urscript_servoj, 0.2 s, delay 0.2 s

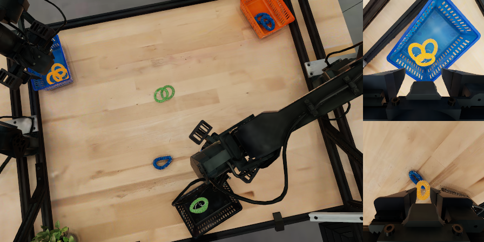R joints 20 111 83 -50 -3 -20, -141 -79 76, -10 16 -98, -77 -64 -3, 21. L joints 63 82 56 -63 1 102, 199 343 95, -1 -3 -100, 75 -66 1, 62. Camera -130 9 714, 15 -2 -99, -20 -98 -1
servoj([0.3447, 1.9391, 1.4500, -0.8761, -0.0490, -0.3421]) # right
rq_move(186) # right
servoj([1.0983, 1.4317, 0.9734, -1.1049, 0.0115, 1.7841]) # left
rq_move(58) # left

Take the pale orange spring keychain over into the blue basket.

servoj([0.2588, 1.9210, 1.4141, -0.6931, 0.0326, -0.6514]) # right
rq_move(255) # right
servoj([1.0074, 1.3034, 0.8493, -1.0253, 0.2355, 1.5368]) # left
rq_move(54) # left
